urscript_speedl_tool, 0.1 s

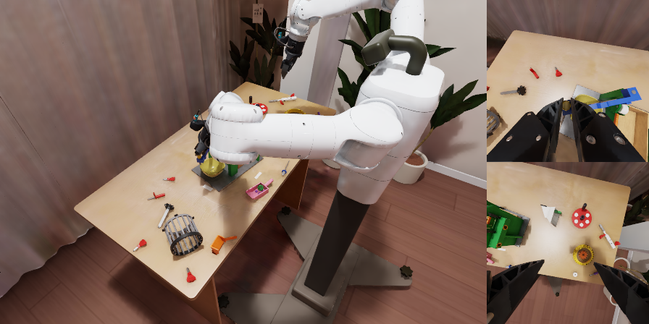R 199 564 1160, -15 98 10, 43 -3 90, 87. L -165 697 775, -47 87 18, 36 1 93, 14. Camera 856, 0 69 72, 100 0 0

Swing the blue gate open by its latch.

speedl(in_tool([0.000, 0.000, 0.000, 0.00, 0.00, 0.00]), a=5) # right
rq_move(2) # right
speedl(in_tool([0.000, 0.000, 0.000, 0.00, 0.00, 0.00]), a=5) # left
rq_move(255) # left
